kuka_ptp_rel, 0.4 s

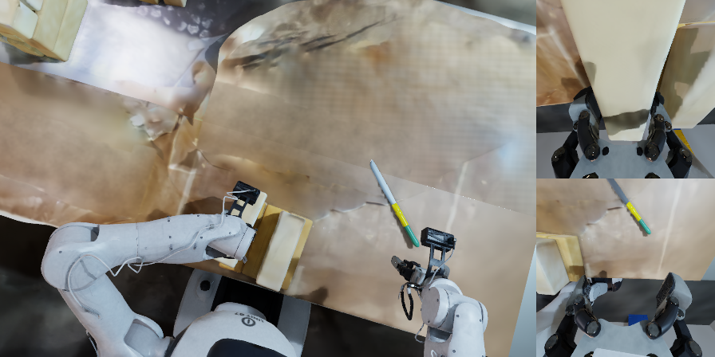R joints -78 61 85 -109 60 6 59, 370 -372 318, 26 0 -97, 0 -100 0, 116. L joints -45 -58 28 -115 -59 56 -49, 331 100 205, 6 0 -100, -14 -99 -1, 82. Camera 412 31 1331, 6 2 -100, 28 -96 0

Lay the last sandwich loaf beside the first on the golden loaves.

R: GRIP(116.8)
L: PTP_REL {A1 -4.65, A2 -2.95, A3 3.02, A4 -2.53, A5 -12.72, A6 0.05, A7 9.62}
L: GRIP(78.8)
